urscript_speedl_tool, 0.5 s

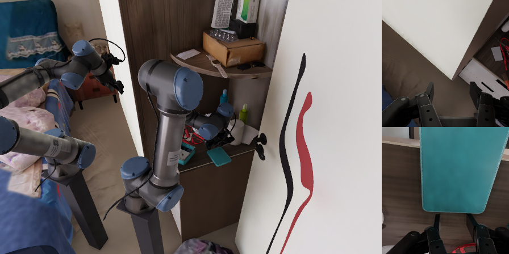R 119 940 1007, -14 97 22, -85 0 -53, 42. L -377 645 1108, 20 88 42, 89 1 -45, 57. Camera 957, 0 62 78, 100 0 0

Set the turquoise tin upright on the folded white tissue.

speedl(in_tool([0.002, 0.011, -0.051, 0.14, -0.03, -0.10]), a=5) # right
rq_move(135) # right
speedl(in_tool([-0.084, 0.234, 0.094, -0.03, -0.01, 0.04]), a=5) # left
rq_move(98) # left
